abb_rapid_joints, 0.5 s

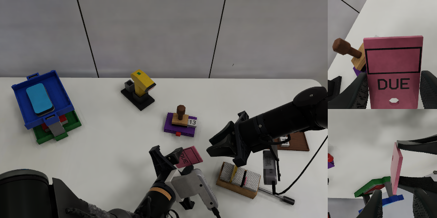R joints 9 97 -53 59 57 86, 288 -104 143, 2 74 -67, -90 30 31, 26. L joints -68 115 -40 -50 -53 63, 281 -34 91, 81 -42 -41, -59 -49 -64, 45. Camera -2 20 688, 59 -1 -80, -2 -100 0
T_ROB_R: MoveAbsJ [8.9,97.4,-53.2,59.2,57.1,86.2], vmax, fine, tool0;
T_ROB_R: g_MoveTo 25.9;
T_ROB_L: MoveAbsJ [-67.8,115.3,-40.1,-49.5,-52.8,62.6], vmax, fine, tool0;
T_ROB_L: g_MoveTo 45.2;

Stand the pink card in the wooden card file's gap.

T_ROB_R: MoveAbsJ [13.9,99.9,-57.1,55.4,55.1,97.9], vmax, fine, tool0;
T_ROB_R: g_MoveTo 25.6;
T_ROB_L: MoveAbsJ [-69.1,116.8,-39.6,-52.7,-56.7,68.3], vmax, fine, tool0;
T_ROB_L: g_MoveTo 39.8;
